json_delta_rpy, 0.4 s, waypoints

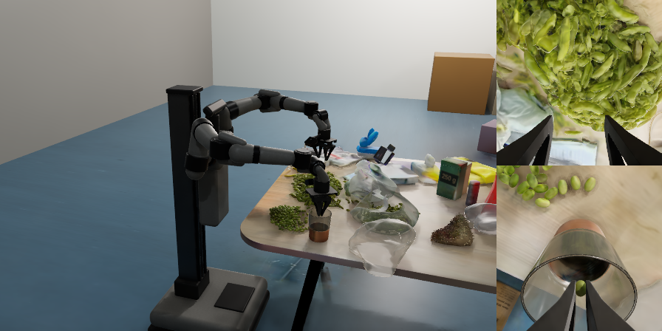R 549 -243 104, 0 0 -100, 84 54 0, 8. L 489 195 172, 0 -1 -100, -85 52 0, 44. Base. Camera 742 -1731 830, -28 90 -34, 95 30 0

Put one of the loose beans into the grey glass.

{"right": {"position": {"x": -0.3, "y": -3.6, "z": -22.2}, "rotation": {"roll": 0.0, "pitch": 0.1, "yaw": 0.0}, "grip": 0.08}, "left": {"position": {"x": 0.1, "y": 0.3, "z": -0.2}, "rotation": {"roll": 0.0, "pitch": 0.0, "yaw": 0.1}, "grip": 0.50}}
